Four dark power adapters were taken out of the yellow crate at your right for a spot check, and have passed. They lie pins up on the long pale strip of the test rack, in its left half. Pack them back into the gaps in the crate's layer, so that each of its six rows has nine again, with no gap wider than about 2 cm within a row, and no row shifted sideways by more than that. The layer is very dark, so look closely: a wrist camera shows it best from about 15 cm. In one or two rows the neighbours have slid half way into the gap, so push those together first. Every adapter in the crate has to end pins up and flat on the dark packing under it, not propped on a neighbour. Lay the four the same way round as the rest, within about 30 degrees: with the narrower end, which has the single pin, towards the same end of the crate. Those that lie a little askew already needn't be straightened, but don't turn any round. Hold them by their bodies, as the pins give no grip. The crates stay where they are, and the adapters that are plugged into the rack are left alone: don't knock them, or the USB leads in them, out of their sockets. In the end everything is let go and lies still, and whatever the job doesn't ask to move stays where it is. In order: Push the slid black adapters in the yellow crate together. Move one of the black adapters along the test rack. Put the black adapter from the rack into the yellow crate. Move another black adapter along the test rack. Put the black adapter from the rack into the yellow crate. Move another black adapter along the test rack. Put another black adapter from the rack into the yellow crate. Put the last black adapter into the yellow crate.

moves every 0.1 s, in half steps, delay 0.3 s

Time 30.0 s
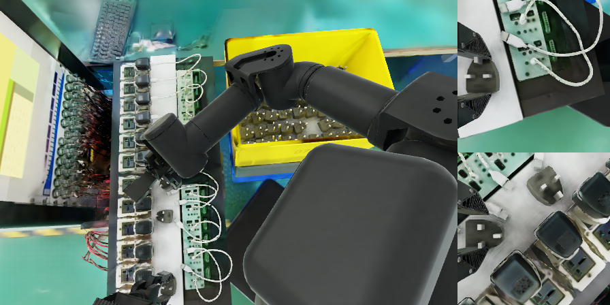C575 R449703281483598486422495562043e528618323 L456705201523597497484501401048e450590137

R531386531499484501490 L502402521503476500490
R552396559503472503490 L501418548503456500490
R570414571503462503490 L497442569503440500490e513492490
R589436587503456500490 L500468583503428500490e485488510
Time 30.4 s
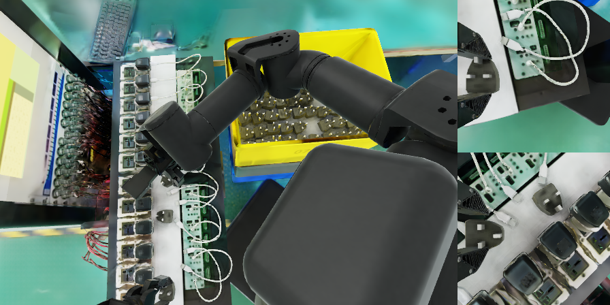C575 R453690283485598484419497559043e530612329 L457693200525597497490500401047e456591131

R592444592503452500490 L503488589501420499490
R597448595503448500490 L507496588500416497490
R599448594503446500490 L505496586500416497490
R602456594503444500490 L501496585500412500490
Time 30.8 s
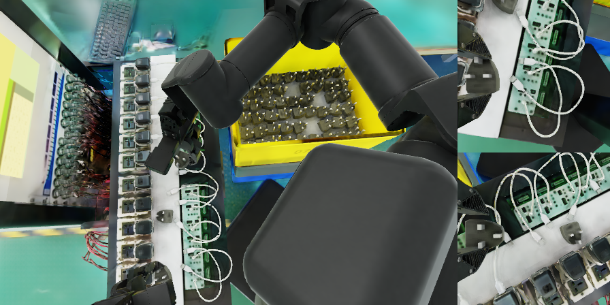C575 R468674296489597480405496532043e547593345 L456684215523597511537501407047e458590130

R602464594501444499490 L495496582499412501490e404474619
R603478598503442497490 L491496575499414501490e421486610
R557492562503468500490 L494496561494422503490e438496598
R559498560501468499490 L497496567496416501490e445510597
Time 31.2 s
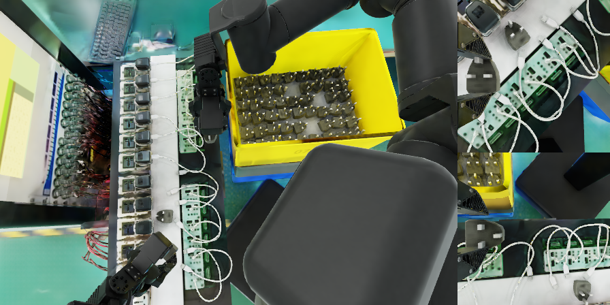C575 R489664313499598478401496490043e572583351 L457683231518595524580501439047e445587142

R543496536500472500490 L499494555494430500490e459512577
R560508561501468499490 L498494568494416500490e464524577
R586514572500444500490 L494494586497404500490e470536580
R603530595501440499490 L494500595499396499490e474550584
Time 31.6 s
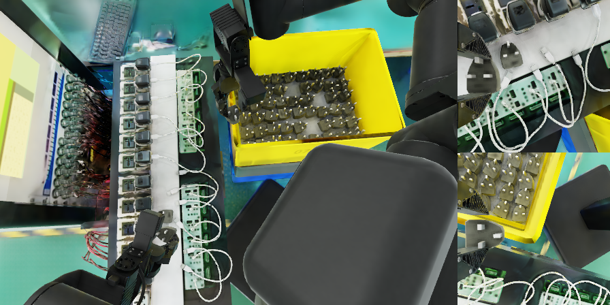C575 R502662324506598479408497461043e582582351 L456684240508595530595501470047e437586153

R602540591503440497490e501526499 L494504595499394499490e481560591
R597552584501442496490e492532500 L500512592499408499490
R593560579500444497490 L505514595501422499490
R591566575499444499490 L500530578503448500490
